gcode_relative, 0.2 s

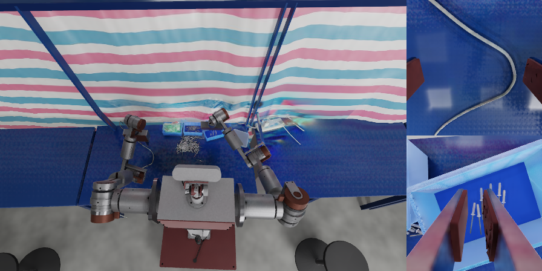R 621 -62 76, 36 0 -93, 0 -100 0, 12. L 460 422 107, -2 0 -100, -1 -100 0, 84. Camera -176 -26 1421, 48 1 -88, 4 -100 1

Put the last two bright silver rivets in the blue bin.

T1 G91 G1 X-5.3 Y2.2 Z28.5 A0.0 B-0.4 C0.2 S51.5
